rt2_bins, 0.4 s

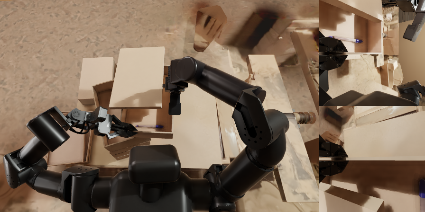R 455 -81 506, 34 -1 -94, 2 100 0, 6. L 238 91 523, -3 -82 -57, -100 3 1, 6. Camera 1 -33 1341, 40 2 -91, 2 -100 -1

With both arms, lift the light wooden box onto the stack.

0 132 147 127 128 128 138 255 124 139 127 128 128 139 255
